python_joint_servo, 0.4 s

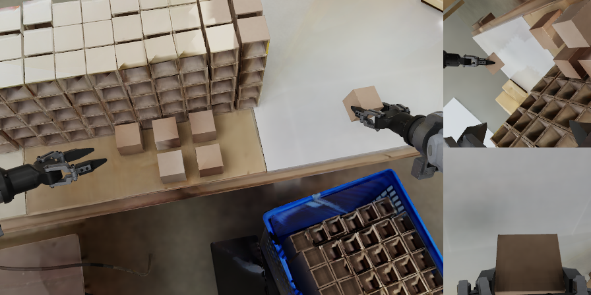R joints -123 -50 25 77 -32 -10 25, 639 -452 98, 70 24 -67, -12 97 22, 60. L joints -23 -25 72 -79 76 -28 -50, 565 166 244, 28 -91 -31, 60 42 -69, 85. Camera 193 -21 1136, 36 -6 -93, -18 -98 0
right.servo_j([-2.144, -0.878, 0.437, 1.340, -0.554, -0.173, 0.438])
right.gripper.move(0.060)
left.servo_j([-0.408, -0.434, 1.254, -1.377, 1.322, -0.492, -0.870])
left.gripper.move(0.085)

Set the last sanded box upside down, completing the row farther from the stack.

right.servo_j([-2.064, -0.776, 0.408, 1.385, -0.531, -0.117, 0.593])
right.gripper.move(0.044)
left.servo_j([-0.407, -0.435, 1.254, -1.376, 1.322, -0.491, -0.870])
left.gripper.move(0.086)
